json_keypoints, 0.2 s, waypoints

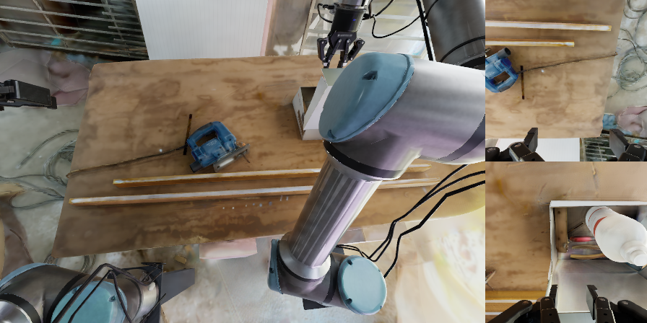R 601 -365 260, -38 2 -92, -3 -100 -1, 39. L 377 354 420, 48 1 -88, 1 100 1, 88. Camera 78 -9 766, 40 -7 -91, -9 -100 4
{"right": {"points": [646.4, -367.5, 371.3, 601.8, -335.6, 260.5, 599.7, -395.0, 260.1]}, "left": {"points": [319.7, 353.6, 525.8, 377.5, 408.1, 421.0, 376.8, 300.5, 419.9]}}

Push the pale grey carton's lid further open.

{"right": {"points": [622.9, -368.1, 378.3, 578.5, -336.2, 267.4, 576.5, -395.8, 267.1]}}
